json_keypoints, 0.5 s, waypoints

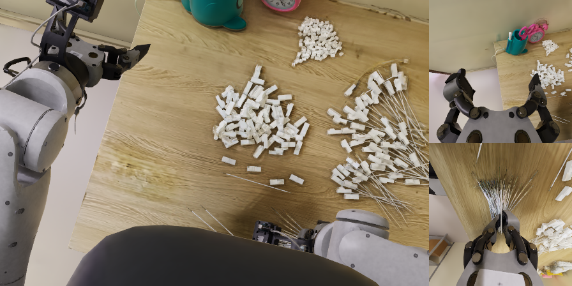R 225 -157 27, -1 10 -99, 100 5 -1, 2. L 455 247 243, 80 -10 -59, -14 -99 -2, 121. Camera 188 11 1041, 17 4 -98, 25 -97 0
{"right": {"points": [226.8, -169.3, 146.5, 214.4, -157.5, 27.2, 236.5, -156.5, 27.0]}, "left": {"points": [359.2, 259.3, 313.3, 445.4, 177.7, 240.9, 465.2, 316.8, 244.2]}}

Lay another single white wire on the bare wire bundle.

{"right": {"points": [223.3, -150.1, 163.7, 209.2, -137.3, 44.4, 237.3, -138.0, 44.3]}}
